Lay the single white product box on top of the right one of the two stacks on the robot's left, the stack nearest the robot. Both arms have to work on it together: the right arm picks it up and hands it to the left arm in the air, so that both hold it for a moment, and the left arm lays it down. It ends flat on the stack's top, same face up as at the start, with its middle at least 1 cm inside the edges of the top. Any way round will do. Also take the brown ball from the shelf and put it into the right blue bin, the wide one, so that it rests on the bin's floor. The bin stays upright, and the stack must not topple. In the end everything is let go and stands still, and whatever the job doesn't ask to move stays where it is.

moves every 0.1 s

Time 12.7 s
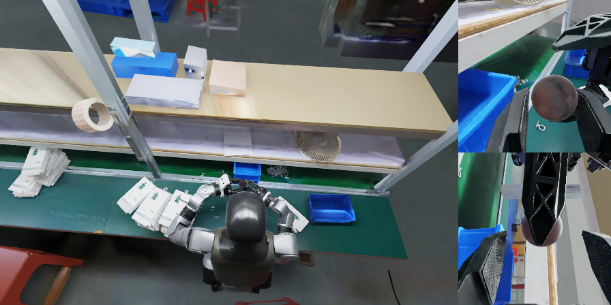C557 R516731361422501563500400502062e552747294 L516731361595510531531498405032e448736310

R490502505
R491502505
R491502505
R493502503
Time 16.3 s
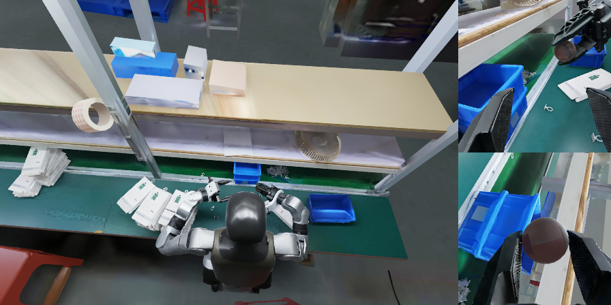C557 R532736360427534559470406517035e569741295 L503730354593511535534514407058e440733297

R538504498493502489500 L495499492516497507500
R539504498492503489500 L495498492516497507500
R542505498492503488500 L495498492517496508500
R540504499493503488500 L496499492515497507500
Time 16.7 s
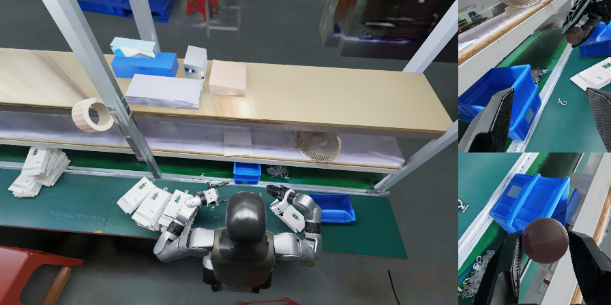C557 R545738358434551555456414527035e579734295 L501729352590511541536533413058e440732292

R540504499493503488500 L496498492516497507500
R542504498493503487500 L495499491517497508500
R539503499494503488500 L496499491515497507500
R539503498494503488500 L497499492516497508500
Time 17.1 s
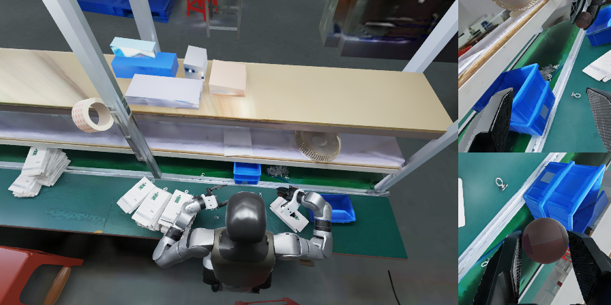C557 R556741356444566550443425535035e585726295 L499729349588510547536551422058e440732287

R542504498493503486500 L497499492517496508500
R536502499495503487500 L498500493514497507500e507504486
R536503499494503487500 L499500493515497507500e508505487
R540504498493503485500 L499501493517497508500
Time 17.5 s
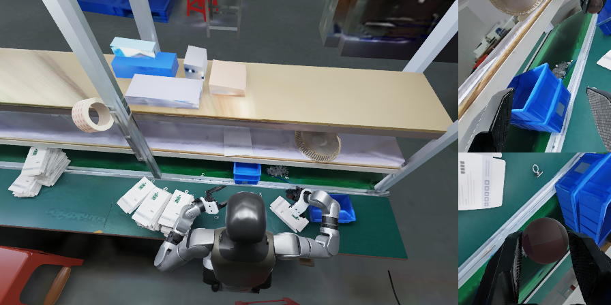C557 R568743354456579543432440542035e588720295 L498728347585507553536567434058e442733283

R534501499494503487500e509475503 L499502493513498507500
R534503498495503489500e507478502 L500502494512499507494
R538505497495503489500 L500503495512498508494
R545507497495503487500 L500504495513498509490
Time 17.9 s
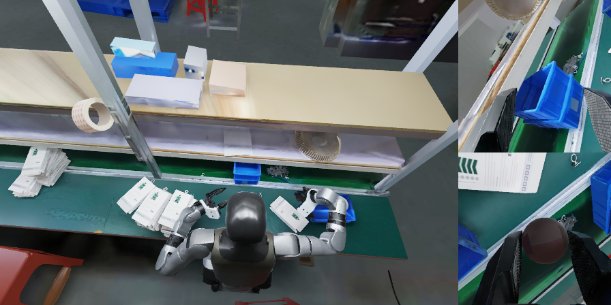C557 R579746352468588536425454547035e590713297 L497728346583505556531579448052e443734280

R546508496494503486500 L500505496513499509493
R548509494493503485500 L501504496513499509500
R547510492493503484500 L501505497512499509500
R548511490492503484500 L503506498512499510500
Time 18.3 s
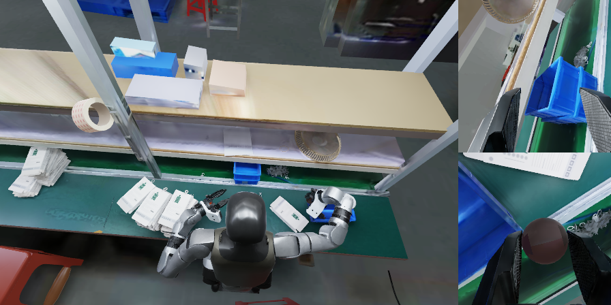C557 R592749351483594529419470549035e590710302 L498729346581503558523590463047e445735279

R546512490492503484500 L504506498513499510500
R543512490492504485500 L504506499512499509500
R540511488492504486500 L503506499510499507500
R532509490494503489500 L503505499508500506500
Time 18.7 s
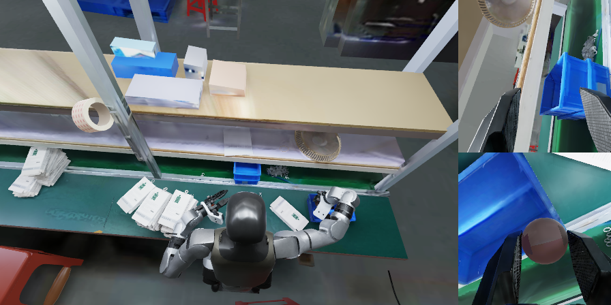C557 R602753349497598521416486552035e590706306 L498729346580502560515596477047e446736278

R529505491495503490500 L503505499506500505500
R524503492496503491500 L503504498505500504500
R521501495497503493500 L502504498503500503500
R518500496499504494500 L502503498502500502500
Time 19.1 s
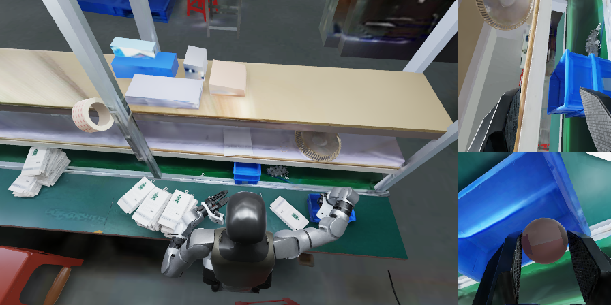C557 R608756347504599516415495552035e589705307 L499730346579501561511598484047e447737279

R518499496499504495500e501489499 L502503498502500502500
R515498497500503496500e501489498 L502503498
R513498498500503496500 L503503498502500501500
R508500498500503498500 L504504498507500505500
